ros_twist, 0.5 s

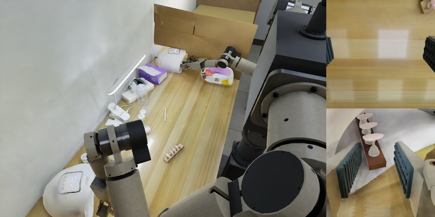R 487 -509 28, 84 -34 -42, -37 -93 1, 31. L 389 439 129, 0 -2 -100, 1 -100 2, 76. Camera 166 607 786, 27 -65 -71, -93 -38 0

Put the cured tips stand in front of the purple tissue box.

right_twist: {linear: {x: 0.011, y: 0.001, z: -0.009}, angular: {x: 0.00, y: 0.00, z: 0.00}}
right_gripper: {position: 0.032}
left_twist: {linear: {x: 0.000, y: 0.000, z: 0.000}, angular: {x: 0.00, y: 0.00, z: 0.00}}
left_gripper: {position: 0.076}
